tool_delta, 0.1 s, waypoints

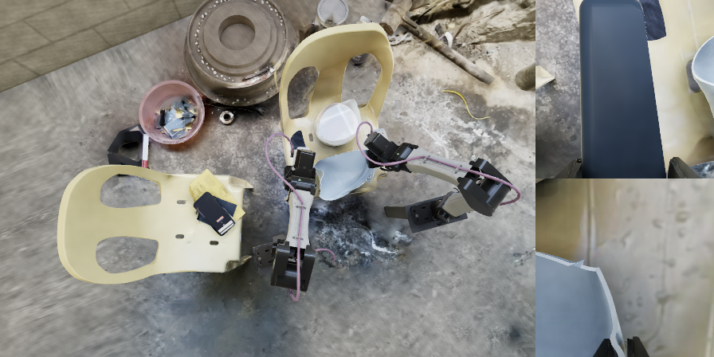R 391 1290 185, -8 98 16, 98 5 18, 5. L 109 1224 116, 6 96 26, 100 -5 -4, 37. Camera 1388, 0 100 8, 100 0 0

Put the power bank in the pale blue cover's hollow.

R500499500501500500495 L480608500495497541483
